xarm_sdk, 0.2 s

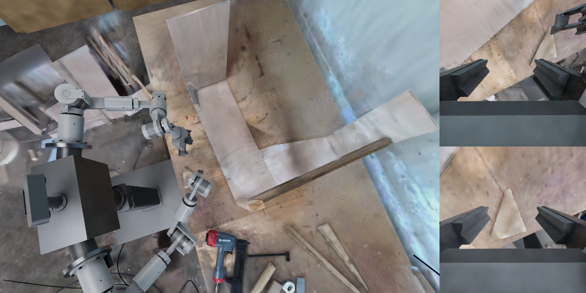R 418 -49 101, -1 1 -100, -50 -87 0, 74. L 428 156 255, 9 -4 -99, -49 -87 -1, 73. Camera 514 -156 1404, 7 22 -97, 95 -30 0
right.set_servo_cartesian([418.1, -49.3, 101.0, -179.9, 0.6, -29.8])
right.set_gripper_position(850)
left.set_servo_cartesian([428.3, 156.4, 254.7, -179.5, -5.9, -29.4])
left.set_gripper_position(835)

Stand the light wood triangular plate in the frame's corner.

right.set_servo_cartesian([415.0, -39.3, 102.5, -180.0, -0.5, -29.9])
left.set_servo_cartesian([426.2, 151.6, 253.4, -179.6, -5.8, -29.6])
left.set_gripper_position(850)
